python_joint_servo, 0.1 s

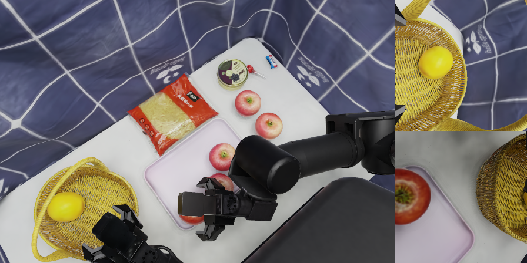R joints -13 -33 57 -134 -74 70 -54, 197 23 76, 31 40 -86, 79 -61 -1, 107. L joints 32 24 -19 -145 32 42 67, 299 231 139, 73 40 -55, 35 -92 -21, 93. Camera 168 45 832, 25 -19 -95, -60 -80 0
right.servo_j([-0.231, -0.569, 1.003, -2.338, -1.285, 1.222, -0.945])
right.gripper.move(0.107)
left.servo_j([0.554, 0.415, -0.324, -2.536, 0.558, 0.725, 1.173])
left.gripper.move(0.093)

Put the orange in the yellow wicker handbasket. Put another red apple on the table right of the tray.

right.servo_j([-0.279, -0.567, 1.099, -2.248, -1.114, 1.157, -0.787])
right.gripper.move(0.106)
